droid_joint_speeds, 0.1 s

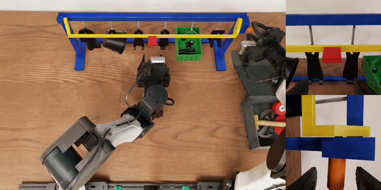R joints -20 102 63 20 -42 -96, 498 -325 240, 90 36 -25, 27 0 96, 45. L joints -47 106 48 54 -46 -3, 411 -1 212, 100 0 -6, 0 -100 0, 50. Camera 42 35 898, 34 -1 -94, 0 -100 0

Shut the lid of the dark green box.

[-0.22, -0.40, -0.34, -0.15, -0.20, -0.08, 0.52, 0.00, 0.00, 0.00, 0.00, 0.00, 0.00, 0.47]
